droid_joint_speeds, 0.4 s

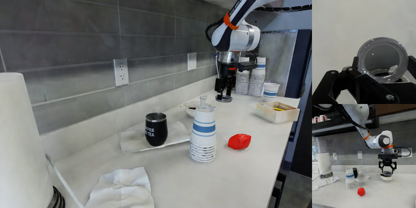R joints -16 20 -8 -116 6 137 -31, 556 -237 123, 3 1 -100, -5 100 1, 77. Camera 86 534 373, 76 -58 -31, -61 -79 -2

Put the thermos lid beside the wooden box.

[-0.14, 0.24, -0.03, 0.01, 0.05, 0.17, -0.13, 0.57]
